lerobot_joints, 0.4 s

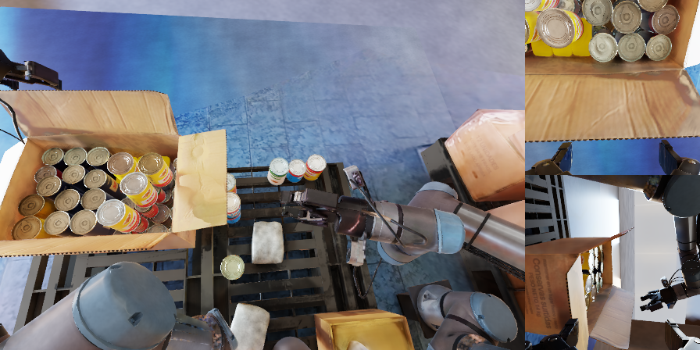R joints 125 -88 116 -195 -57 84, 338 119 618, 38 91 -19, 8 18 98, 88. L joints -60 -108 -57 -85 76 36, 697 625 630, 41 -5 -91, 13 99 1, 87. Camera 208 215 1102, 38 -13 -92, -17 -98 7
{"right_j1.pos": 124.7, "right_j2.pos": -88.3, "right_j3.pos": 116.2, "right_j4.pos": -195.1, "right_j5.pos": -57.2, "right_j6.pos": 83.8, "right_grip.pos": 100, "left_j1.pos": -59.7, "left_j2.pos": -108.0, "left_j3.pos": -57.0, "left_j4.pos": -85.2, "left_j5.pos": 76.3, "left_j6.pos": 35.8, "left_grip.pos": 100}

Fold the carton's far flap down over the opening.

{"right_j1.pos": 124.7, "right_j2.pos": -88.3, "right_j3.pos": 116.2, "right_j4.pos": -195.1, "right_j5.pos": -57.2, "right_j6.pos": 83.8, "right_grip.pos": 100, "left_j1.pos": -62.1, "left_j2.pos": -115.5, "left_j3.pos": -52.4, "left_j4.pos": -81.3, "left_j5.pos": 76.6, "left_j6.pos": 32.7, "left_grip.pos": 100}
